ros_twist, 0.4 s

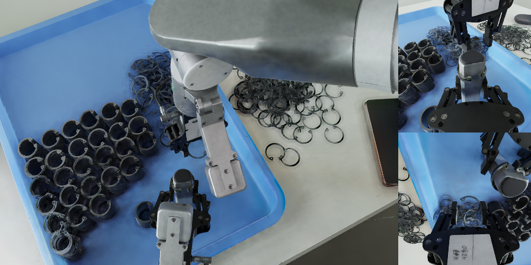R 446 -30 98, -2 0 -100, -9 100 0, 34. L 389 7 67, 91 -35 -24, -36 -93 0, 28. Camera 134 57 801, 42 -12 -90, -28 -96 0

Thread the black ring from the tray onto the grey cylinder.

right_twist: {linear: {x: -0.023, y: 0.015, z: 0.122}, angular: {x: 0.01, y: 0.00, z: -0.64}}
right_gripper: {position: 0.020}
left_twist: {linear: {x: 0.000, y: 0.000, z: 0.000}, angular: {x: 0.00, y: 0.00, z: 0.00}}
left_gripper: {position: 0.000}
